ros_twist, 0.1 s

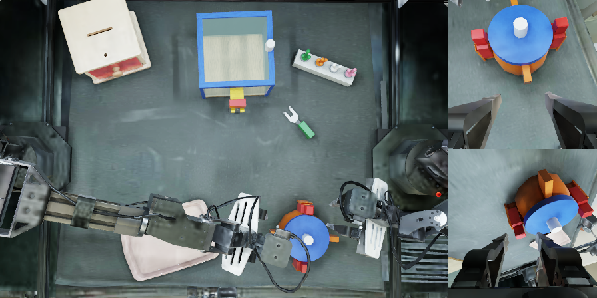R -106 -243 111, -5 62 -79, -93 26 26, 37. L -141 -87 115, -14 -55 -82, -97 24 1, 49. Camera 0 -2 870, 5 0 -100, 1 -100 0

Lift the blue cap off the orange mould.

right_twist: {linear: {x: -0.145, y: -0.080, z: -0.099}, angular: {x: 0.06, y: -0.54, z: 0.29}}
right_gripper: {position: 0.036}
left_twist: {linear: {x: 0.002, y: 0.001, z: -0.003}, angular: {x: 0.00, y: 0.00, z: 0.00}}
left_gripper: {position: 0.048}
